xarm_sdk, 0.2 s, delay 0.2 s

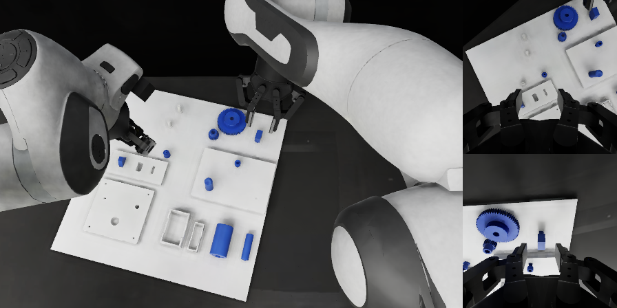R 620 -69 60, -47 17 -86, -34 -94 0, 38. L 548 161 158, 20 -17 -96, -65 -76 0, 47. Camera 236 -2 822, 38 -1 -93, -1 -100 0
right.set_servo_cartesian([619.8, -69.1, 60.0, -179.8, 30.2, -19.5])
right.set_gripper_position(378)
left.set_servo_cartesian([548.3, 160.8, 158.3, 179.8, -15.2, -40.6])
left.set_gripper_position(471)

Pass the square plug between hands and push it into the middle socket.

right.set_servo_cartesian([620.0, -70.1, 42.2, -179.8, 30.2, -19.5])
right.set_gripper_position(279)
left.set_servo_cartesian([548.1, 160.0, 158.3, 179.8, -15.2, -40.7])
